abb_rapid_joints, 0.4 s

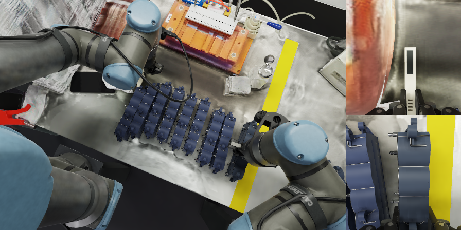R joints -39 -70 -146 -55 92 52, 269 -175 77, -1 -1 -100, -3 -100 1, 35. L joints -87 -99 -131 -42 98 0, 419 228 32, -1 12 -99, 5 -99 -12, 14. Camera 153 11 756, 21 8 -97, 38 -93 0
T_ROB_R: MoveAbsJ [-39.0,-70.3,-145.8,-54.5,91.7,52.4], vmax, fine, tool0;
T_ROB_R: g_MoveTo 35.0;
T_ROB_L: MoveAbsJ [-86.9,-98.7,-130.6,-42.2,97.7,-0.1], vmax, fine, tool0;
T_ROB_L: g_MoveTo 14.3;

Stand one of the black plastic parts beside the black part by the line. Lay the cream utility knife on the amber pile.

T_ROB_R: MoveAbsJ [-45.8,-58.9,-144.9,-66.6,91.6,42.9], vmax, fine, tool0;
T_ROB_R: g_MoveTo 0.3;
T_ROB_L: MoveAbsJ [-86.6,-95.4,-119.2,-56.5,98.1,14.1], vmax, fine, tool0;
T_ROB_L: g_MoveTo 0.4;
